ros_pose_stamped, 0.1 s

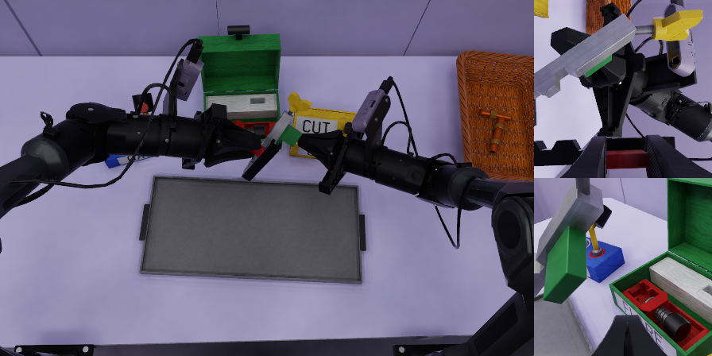R 364 -100 153, 43 86 -27, 85 -49 -18, 0. L 312 -5 238, 6 -93 -36, 1 -36 93, 22. Camera -4 -6 855, 39 -4 -92, -1 -100 4
right_pose: {position: {x: 0.3639, y: -0.1002, z: 0.1532}, orientation: {x: -0.716, y: -0.351, z: -0.481, w: 0.365}}
right_gripper: {position: 0.0000}
left_pose: {position: {x: 0.3124, y: -0.0045, z: 0.2377}, orientation: {x: 0.823, y: 0.022, z: 0.019, w: 0.567}}
left_gripper: {position: 0.0219}

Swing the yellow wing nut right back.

right_pose: {position: {x: 0.3684, y: -0.0925, z: 0.1587}, orientation: {x: -0.717, y: -0.350, z: -0.482, w: 0.363}}
left_pose: {position: {x: 0.3124, y: -0.0046, z: 0.2378}, orientation: {x: 0.823, y: 0.022, z: 0.019, w: 0.567}}
left_gripper: {position: 0.0000}
